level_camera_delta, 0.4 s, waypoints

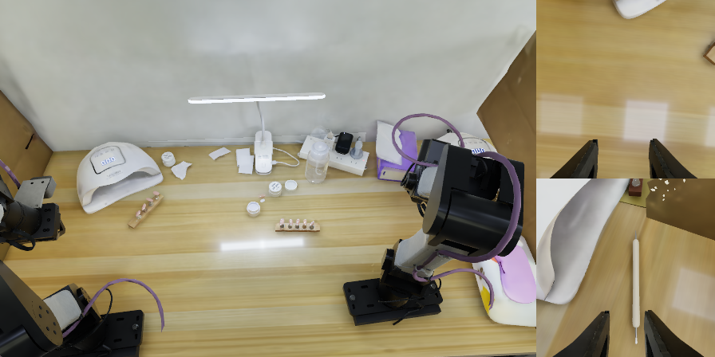R 445 719 489, 68 67 29, 38 2 -93, 22. L -453 649 358, -4 95 32, 99 0 14, 32. Camera 781, 0 79 61, 100 0 0

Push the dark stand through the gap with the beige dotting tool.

R495481491499503494501 L500500500500500500501
